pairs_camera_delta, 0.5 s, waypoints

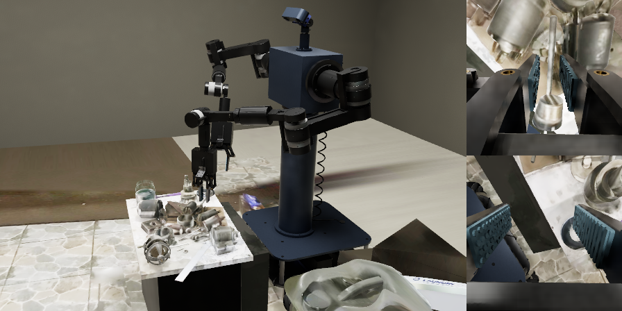R -62 57 2046, -8 100 -3, -98 -8 19, 59. L -116 171 1880, -2 94 34, -93 -14 33, 20. Camera 894, 0 -94 -34

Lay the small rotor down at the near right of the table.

R: rotation rx=+0.0 ry=+0.1 rz=+0.1 grip=+2 | L: position x=+28 y=-20 z=+48 rotation rx=+0.3 ry=-8.3 rz=-3.4 grip=-20
